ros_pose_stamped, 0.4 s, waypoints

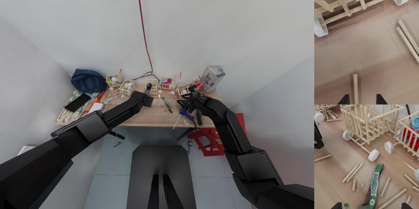R 495 -112 179, 61 61 -50, 71 -71 1, 46. L 539 91 77, 38 -16 -91, -38 -92 0, 21. Base. Camera 218 27 608, 49 0 -87, -1 -100 0
right_pose: {position: {x: 0.4955, y: -0.1123, z: 0.1785}, orientation: {x: -0.800, y: -0.333, z: -0.463, w: 0.189}}
right_gripper: {position: 0.0456}
left_pose: {position: {x: 0.5389, y: 0.0909, z: 0.0768}, orientation: {x: 0.958, y: -0.191, z: 0.208, w: 0.040}}
left_gripper: {position: 0.0213}
base: {forward: 0.0000, left: 0.0000, turn_left: 0.000}

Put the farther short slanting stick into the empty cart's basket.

right_pose: {position: {x: 0.4956, y: -0.1125, z: 0.1783}, orientation: {x: -0.800, y: -0.332, z: -0.462, w: 0.189}}
right_gripper: {position: 0.0460}
left_pose: {position: {x: 0.5306, y: 0.1045, z: 0.0337}, orientation: {x: 0.959, y: -0.174, z: 0.221, w: 0.035}}
left_gripper: {position: 0.0228}
